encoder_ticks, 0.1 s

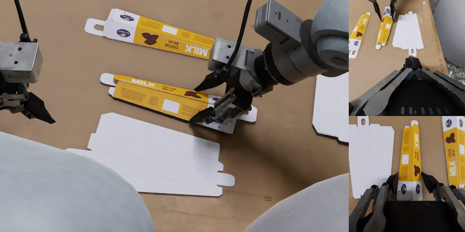R joints 19 70 -97 71 65 -12 -22, 478 34 13, 4 50 -87, 99 -10 -2, 59. L joints 14 -22 48 -84 -28 -9 55, 372 253 80, -2 -64 -77, -100 3 0, 0. Camera -50 191 844, 51 -12 -85, 7 -98 18
2263,2847,941,2856,2791,1908,1802,59,2206,1802,2596,1096,1726,1941,2678,0

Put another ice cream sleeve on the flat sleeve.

2288,2823,958,2904,2783,1884,1815,53,2206,1802,2596,1096,1726,1941,2678,0
